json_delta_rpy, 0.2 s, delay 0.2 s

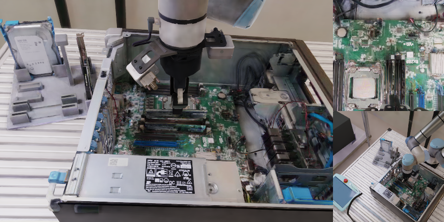R 376 -57 79, 0 5 -100, 100 -6 0, 3. Camera 759 -129 472, -69 9 -72, 6 100 7

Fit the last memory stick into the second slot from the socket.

{"arm": {"position": {"x": -0.3, "y": -0.1, "z": -3.7}, "grip": 0.00}}
